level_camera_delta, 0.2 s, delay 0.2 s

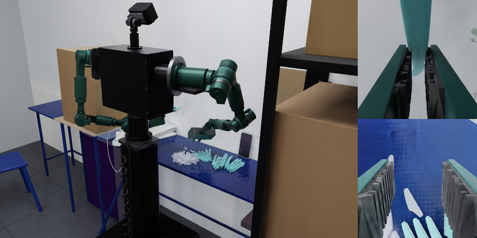R 110 832 1888, -24 66 71, 97 13 20, 31. L -30 619 1868, 97 -20 9, 22 94 -28, 9. Camera 920, 0 34 94, 100 0 0

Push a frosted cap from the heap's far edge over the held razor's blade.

R484528500496481485514 L500500500500500500491
